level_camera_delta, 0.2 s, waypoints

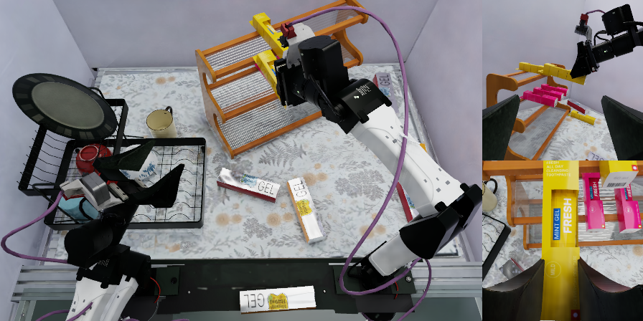R 88 608 555, -38 48 79, 90 0 43, 31. L -166 579 351, 50 -58 64, 72 -13 -68, 91. Camera 941, -2 86 50, 100 2 0

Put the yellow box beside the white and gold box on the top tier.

R503474508506496503493 L500500500
